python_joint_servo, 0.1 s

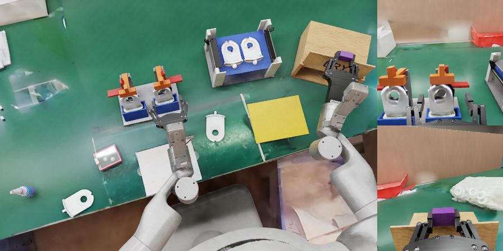R joints -27 32 -1 -101 25 -21 -43, 403 -493 186, 82 -57 9, -57 -82 3, 34. L joints -7 13 59 -88 -18 -6 50, 463 0 121, 99 -10 -11, -11 -99 0, 70. Camera 173 37 1036, 22 -8 -97, -33 -94 0
right.servo_j([-0.472, 0.554, -0.020, -1.760, 0.429, -0.367, -0.751])
right.gripper.move(0.034)
left.servo_j([-0.120, 0.233, 1.037, -1.536, -0.314, -0.106, 0.872])
left.gripper.move(0.070)

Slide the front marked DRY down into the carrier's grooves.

right.servo_j([-0.444, 0.529, -0.050, -1.677, 0.416, -0.426, -0.733])
right.gripper.move(0.000)
left.gripper.move(0.071)
